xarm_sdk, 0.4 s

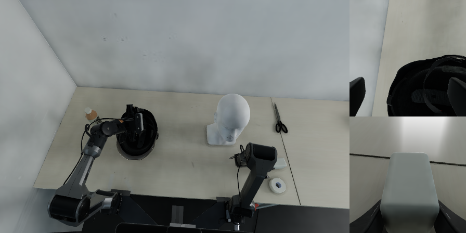R 242 -527 30, 11 -90 -43, -99 -13 2, 50. L 332 169 273, 61 -47 -64, -76 -10 -65, 88. Camera -85 -1 1012, 52 2 -86, 6 -100 2
right.set_servo_cartesian([242.0, -526.5, 30.3, 177.8, -64.5, -80.4])
right.set_gripper_position(430)
left.set_servo_cartesian([331.6, 168.8, 273.0, -134.9, -24.5, -105.1])
left.set_gripper_position(760)

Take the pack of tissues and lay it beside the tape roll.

right.set_servo_cartesian([244.2, -527.7, 26.3, 177.8, -64.1, -80.4])
right.set_gripper_position(64)
left.set_servo_cartesian([331.7, 168.8, 272.9, -134.9, -24.5, -105.1])
left.set_gripper_position(769)
